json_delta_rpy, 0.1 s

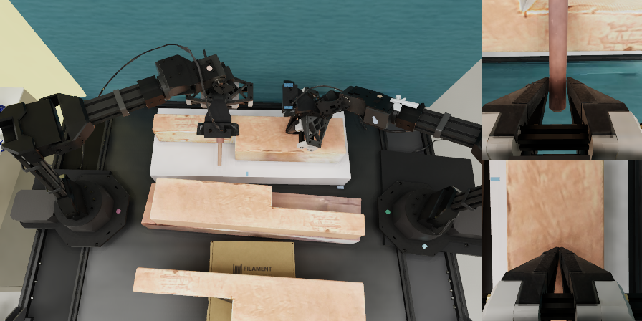R 194 -88 154, 3 50 -87, 100 -2 2, 0. L 233 90 210, 18 4 -98, -2 100 4, 18. Camera -182 29 915, 35 1 -94, 2 -100 0

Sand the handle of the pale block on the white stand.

{"right": {"position": {"x": 0.6, "y": 0.0, "z": 0.0}, "rotation": {"roll": 0.2, "pitch": 0.0, "yaw": 0.0}}, "left": {"position": {"x": 0.3, "y": 18.1, "z": -0.5}, "rotation": {"roll": 0.2, "pitch": -0.2, "yaw": 0.0}, "grip": 0.00}}
